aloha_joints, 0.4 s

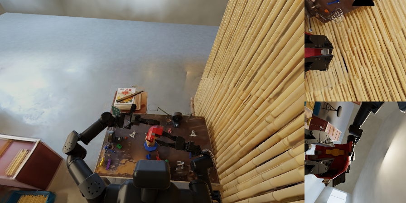R joints 7 -24 -6 -139 -29 15 62, 345 -33 406, 18 98 11, 92 -21 33, 33. L joints -79 51 -70 -93 150 54 -8, 427 -32 440, -9 -99 -7, -33 -4 94, 17. Camera -99 -3 1261, 66 1 -75, 5 -100 2
[-1.373, 0.885, -1.223, -1.625, 2.613, 0.937, -0.140, 0.16, 0.123, -0.423, -0.104, -2.425, -0.506, 0.256, 1.081, 0.30]

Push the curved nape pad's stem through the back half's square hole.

[-1.373, 0.885, -1.223, -1.625, 2.613, 0.937, -0.140, 0.00, 0.142, -0.426, -0.130, -2.421, -0.519, 0.243, 1.097, 0.30]
